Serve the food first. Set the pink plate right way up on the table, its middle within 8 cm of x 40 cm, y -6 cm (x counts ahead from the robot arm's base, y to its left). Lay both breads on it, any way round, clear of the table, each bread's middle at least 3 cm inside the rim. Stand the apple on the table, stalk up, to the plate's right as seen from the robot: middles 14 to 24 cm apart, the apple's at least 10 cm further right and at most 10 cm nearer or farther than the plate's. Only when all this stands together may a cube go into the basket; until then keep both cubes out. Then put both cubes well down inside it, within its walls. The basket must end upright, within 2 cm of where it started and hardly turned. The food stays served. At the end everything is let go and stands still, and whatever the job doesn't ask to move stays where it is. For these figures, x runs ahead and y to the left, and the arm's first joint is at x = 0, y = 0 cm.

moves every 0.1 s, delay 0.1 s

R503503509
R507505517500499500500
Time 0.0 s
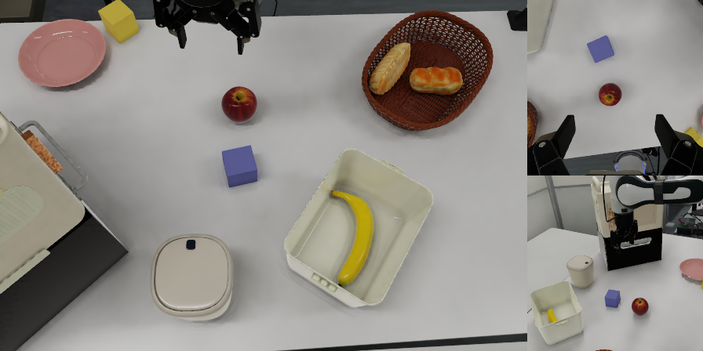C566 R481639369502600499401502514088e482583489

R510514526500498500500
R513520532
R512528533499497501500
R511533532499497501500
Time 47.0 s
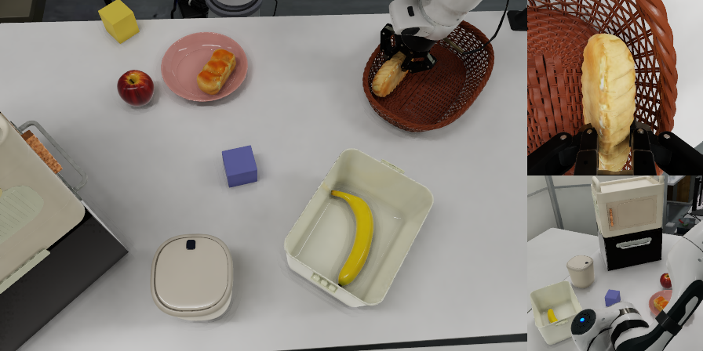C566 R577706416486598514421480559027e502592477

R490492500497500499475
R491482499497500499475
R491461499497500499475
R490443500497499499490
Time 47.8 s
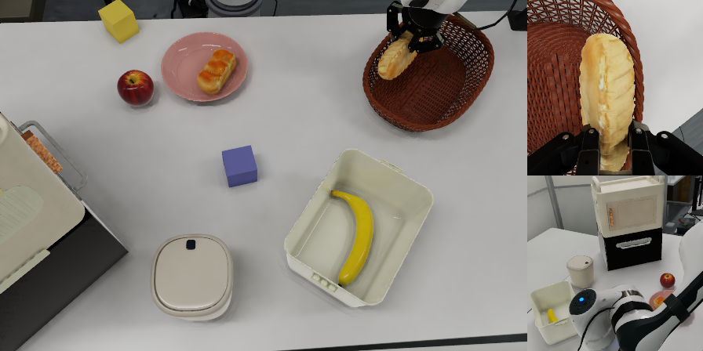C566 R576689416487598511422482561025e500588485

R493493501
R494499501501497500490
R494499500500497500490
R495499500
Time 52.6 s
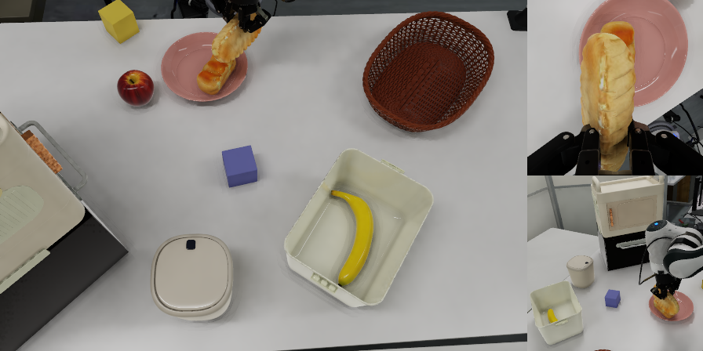C566 R485683421487599511416483551025e486578527

R449509502499497502490
R450512502499496501490
R454518502499496501490
R457524502499496502490
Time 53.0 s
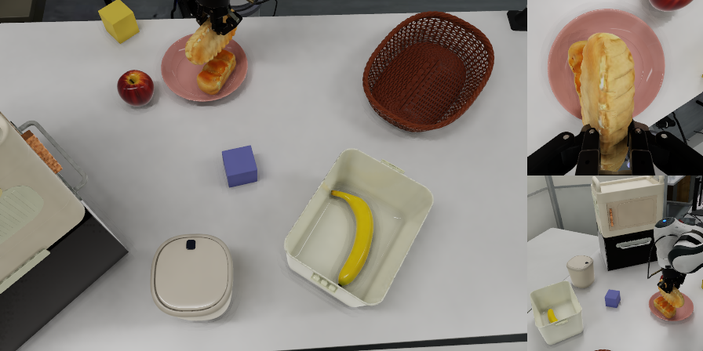C566 R471686421487599510415484550025e485578527

R465530500500496502490
R473533499500496502490
R480530497501497501490
R486527497501497501490
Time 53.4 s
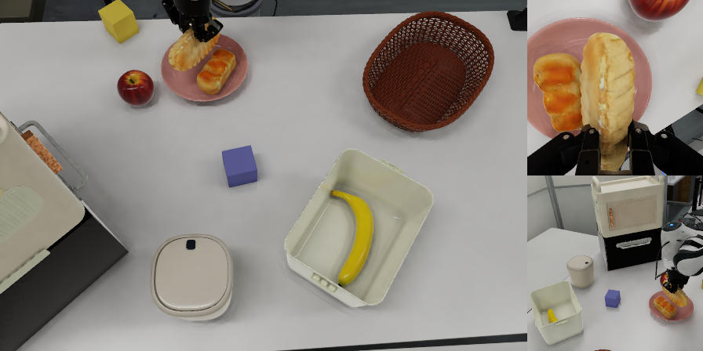C566 R462694423487599508414484549025e484578525

R490523496501497502490
R492519495501497502490
R493516496
R493513496
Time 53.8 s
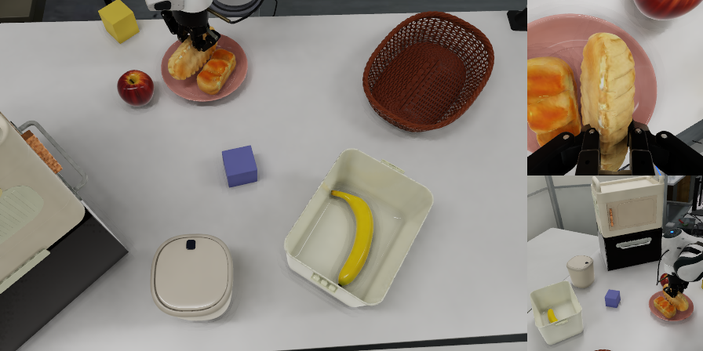C566 R461701423487599509414484548025e483578521

R492509496
R493508496
R493508496
R493509496
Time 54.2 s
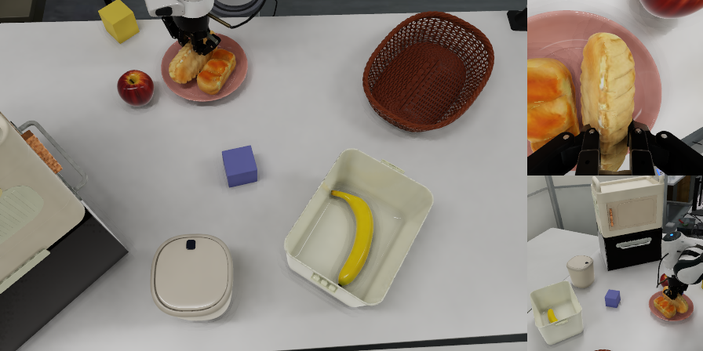C566 R460704423487599509413484547025e483578518

R493508496
R493506496
R493505496
R493503496500500502536
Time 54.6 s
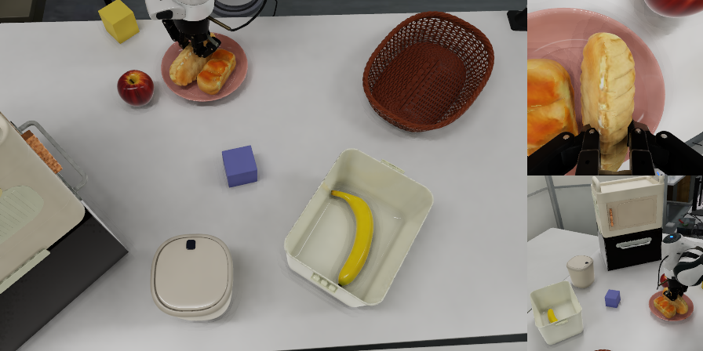C566 R460706423487599509413484547024e482578517

R493502496500500502536
R494502496500500502536
R494502496500500502526
R495502497500500502513
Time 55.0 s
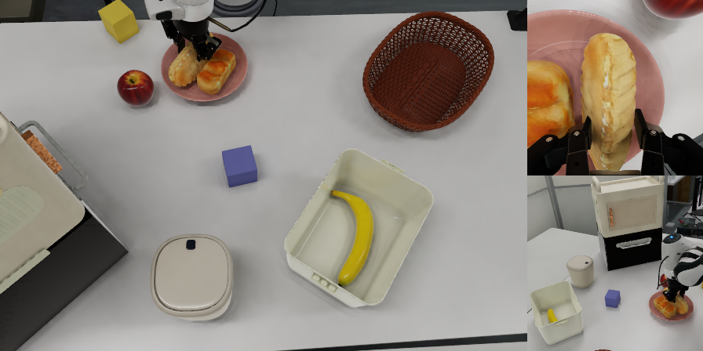C566 R460706423487599508413484547054e482578517

R497501497
R500500497
R501500497
R502499497
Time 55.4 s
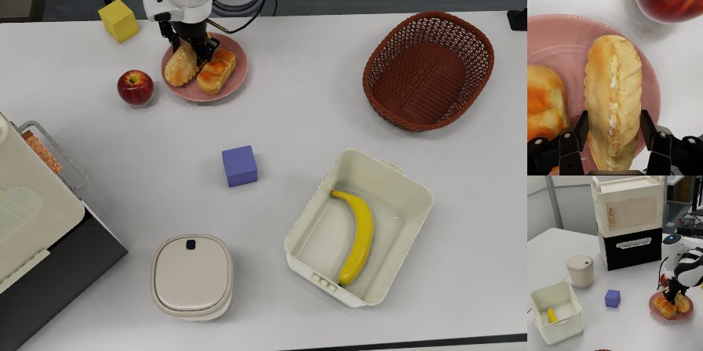C566 R458707422485599508413483547060e482578516

R502499498
R501499499
hold
hold
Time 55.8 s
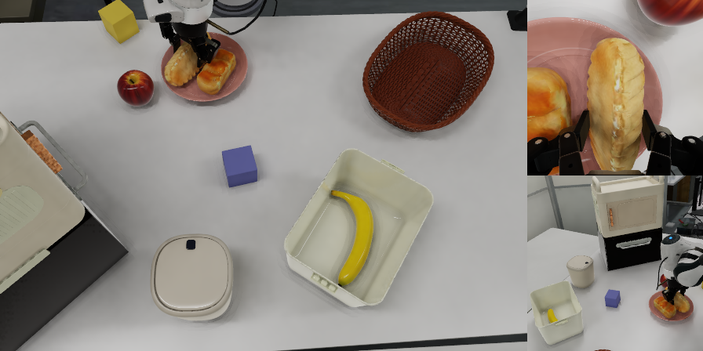C566 R459707422485599508413483547060e482578515

hold
R500490501
R500481501
R499468502
R499458505
R489459514500502498528
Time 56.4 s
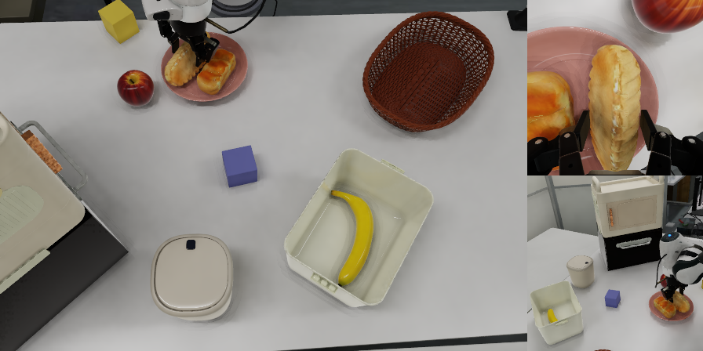C566 R458703420484598508414482547060e482578517

R480464521500503497528
R472475528499505495527
R468483532498505494513
R466491534498506493500
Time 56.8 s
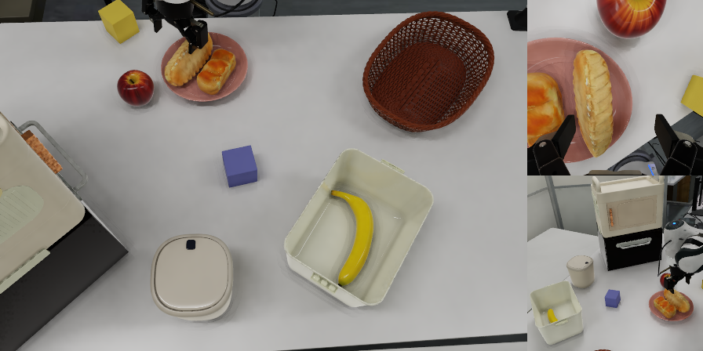C566 R451694423485599508416483552088e482578524

R467495536497506493500
R468497536497507493500
R469498534496507493500
R469499533496506493500
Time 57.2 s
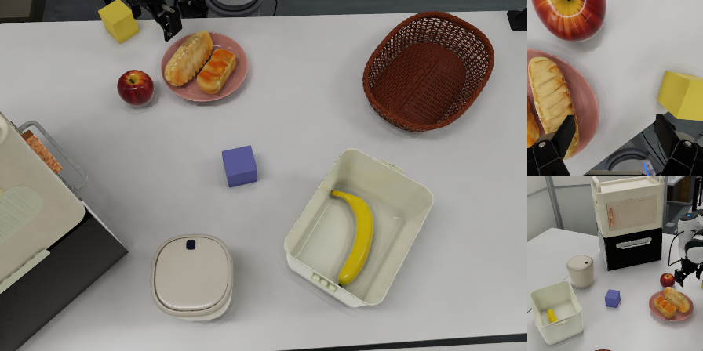C566 R439693431490599507421488560088e481579529

R469500531495506493500
R470503530495506494500
R471504528495506494500
R482504520495504495500
